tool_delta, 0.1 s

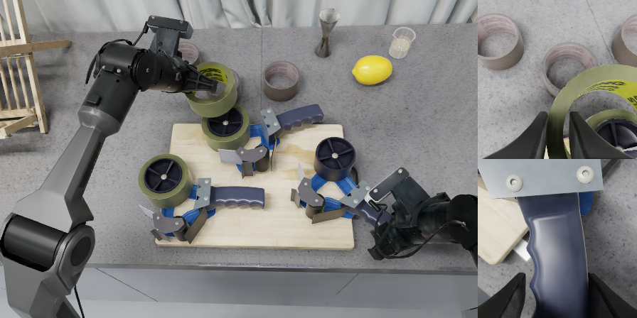R 218 665 211, -22 94 27, 81 2 58, 42. L -136 568 487, 22 80 56, 94 -2 -34, 15. Camera 722, -6 88 47, 100 7 0

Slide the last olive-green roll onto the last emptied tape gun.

R500500500500500500483 L499533500496503505485
